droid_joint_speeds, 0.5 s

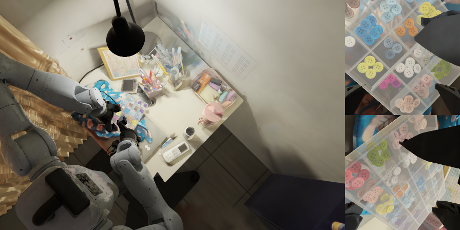R joints -70 -67 22 -125 -75 2 68, 275 134 98, 38 56 -74, 12 76 63, 79. L joints -50 -22 83 -136 -119 36 25, 229 203 81, 3 -22 -98, -44 -88 18, 79. Camera 304 -122 1172, 13 14 -98, 72 -69 0

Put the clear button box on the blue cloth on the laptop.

[0.03, -0.12, -0.08, 0.10, -0.01, -0.06, -0.01, 0.00, -0.61, 0.08, 0.71, -0.07, 0.13, -0.03, -0.07, 0.00]
